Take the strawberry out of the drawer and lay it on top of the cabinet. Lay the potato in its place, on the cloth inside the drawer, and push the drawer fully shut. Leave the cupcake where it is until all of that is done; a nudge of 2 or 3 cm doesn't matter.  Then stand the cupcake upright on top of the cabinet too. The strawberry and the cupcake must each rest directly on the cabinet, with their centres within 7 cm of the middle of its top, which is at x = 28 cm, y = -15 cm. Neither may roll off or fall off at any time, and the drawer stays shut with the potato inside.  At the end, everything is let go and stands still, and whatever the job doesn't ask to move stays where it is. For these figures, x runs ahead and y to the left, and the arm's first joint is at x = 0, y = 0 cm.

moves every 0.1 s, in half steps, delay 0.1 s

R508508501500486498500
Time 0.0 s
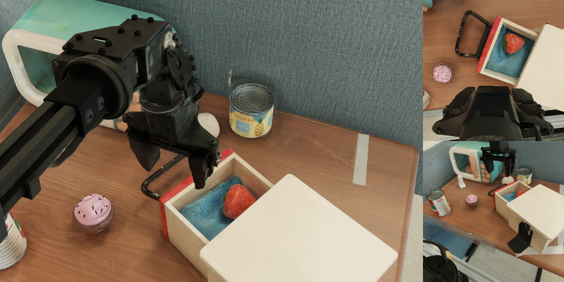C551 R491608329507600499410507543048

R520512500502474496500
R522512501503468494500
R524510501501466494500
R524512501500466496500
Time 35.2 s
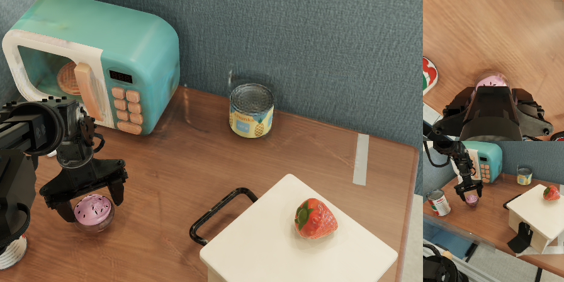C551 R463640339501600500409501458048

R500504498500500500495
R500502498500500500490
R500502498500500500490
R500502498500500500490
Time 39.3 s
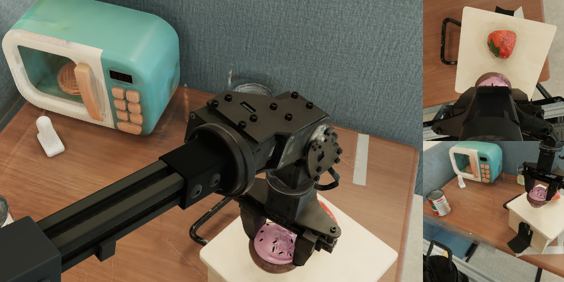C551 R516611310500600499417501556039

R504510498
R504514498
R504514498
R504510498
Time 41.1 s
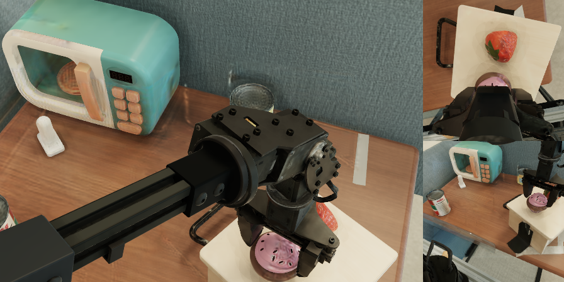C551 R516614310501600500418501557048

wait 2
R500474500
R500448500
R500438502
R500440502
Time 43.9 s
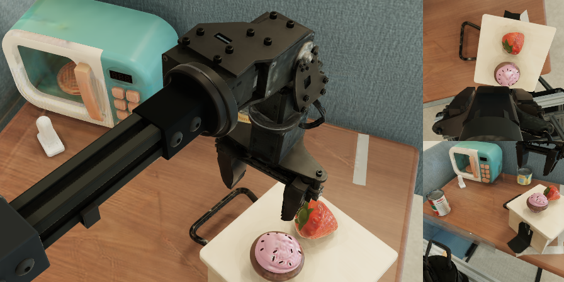C551 R511597315498600498418500558048

hold
hold
hold
hold
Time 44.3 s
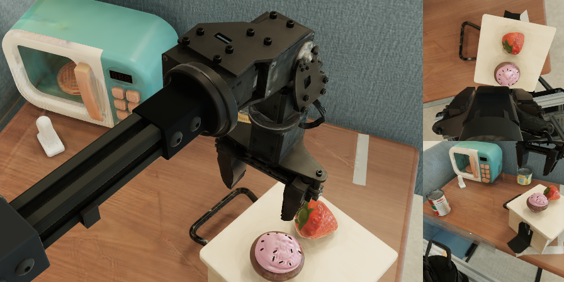C551 R511597315498600498418500558048

done
